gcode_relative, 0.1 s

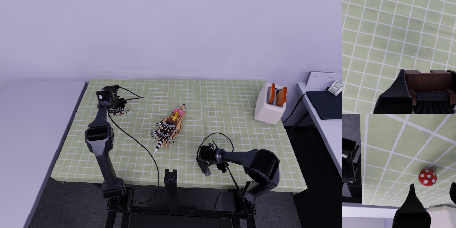R 181 -219 54, 21 -52 -83, 93 37 0, 55. L 485 387 116, 40 7 -91, 18 -98 0, 63. Camera -195 18 1016, 57 4 -82, 3 -100 -2

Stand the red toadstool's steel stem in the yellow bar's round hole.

T1 G91 G1 X0.0 Y0.0 Z0.0 A0.0 B0.0 C0.0 S54.3
T2 G91 G1 X4.7 Y-13.2 Z2.4 A-0.2 B-0.3 C-1.4 S22.2
